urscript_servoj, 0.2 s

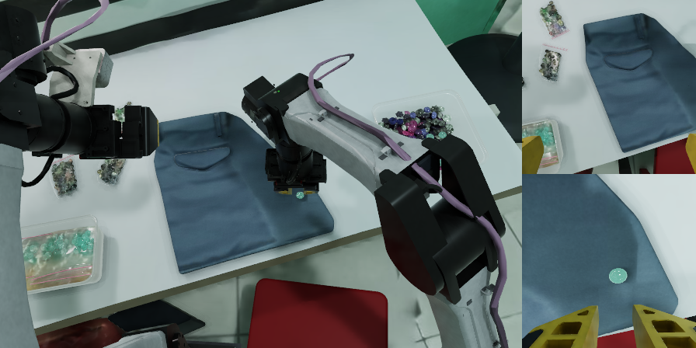R joints 39 123 101 -71 -2 39, 307 30 63, -6 0 -100, 1 -100 0, 22. L joints 12 77 98 -84 5 10, 275 274 304, 47 2 -88, 2 -100 -1, 94. Camera 3 -3 725, 45 14 -88, 6 -99 -12
servoj([0.6846, 2.1452, 1.7702, -1.2398, -0.0362, 0.6791]) # right
rq_move(196) # right
servoj([0.2102, 1.3415, 1.7121, -1.4588, 0.0861, 0.1779]) # left
rq_move(0) # left

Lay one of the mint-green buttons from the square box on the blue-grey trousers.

servoj([0.6861, 2.1340, 1.7347, -1.1943, -0.0003, 0.5274]) # right
rq_move(192) # right
